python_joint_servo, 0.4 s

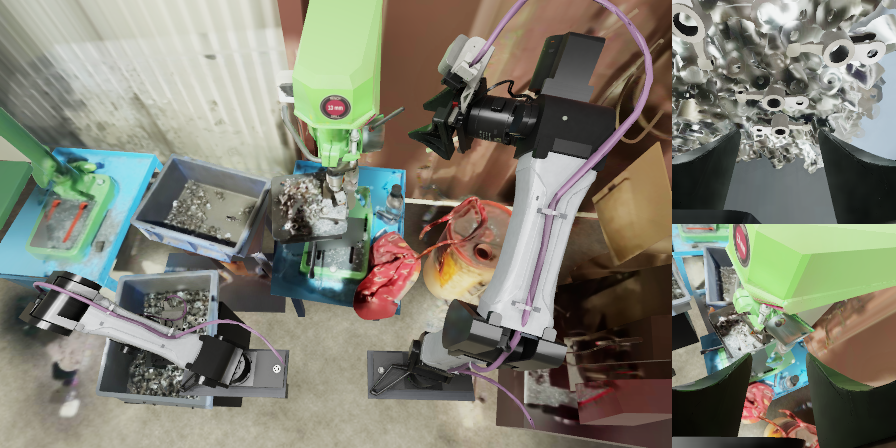R joints -16 87 117 -74 -65 -60, 330 -147 422, 54 79 -30, 84 -46 30, 52. L joints 74 149 47 11 0 69, 37 439 -240, 0 -1 -100, 8 -100 1, 76. Camera -82 -18 831, 48 1 -88, 2 -100 0
right.servo_j([-0.274, 1.526, 2.035, -1.287, -1.139, -1.041])
right.gripper.move(0.052)
left.servo_j([1.283, 2.602, 0.825, 0.194, 0.003, 1.196])
left.gripper.move(0.076)

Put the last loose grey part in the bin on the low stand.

left.servo_j([1.262, 2.353, 0.751, 0.015, 0.004, 1.174])
